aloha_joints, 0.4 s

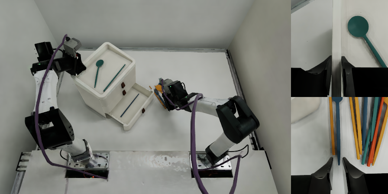R joints 35 93 45 -5 2 4, 300 -107 46, 51 29 -81, 50 -87 0, 14. L joints 19 85 79 -40 43 34, 392 333 267, 71 -48 -51, -55 -83 2, 16. Camera -182 37 964, 50 -1 -87, 0 -100 2
[0.338, 1.486, 1.387, -0.692, 0.757, 0.597, 0.18, 0.603, 1.616, 0.780, -0.093, 0.037, 0.063, 0.16]

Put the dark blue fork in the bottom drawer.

[0.338, 1.486, 1.387, -0.692, 0.757, 0.597, 0.00, 0.597, 1.634, 0.784, -0.092, 0.027, 0.058, 0.16]
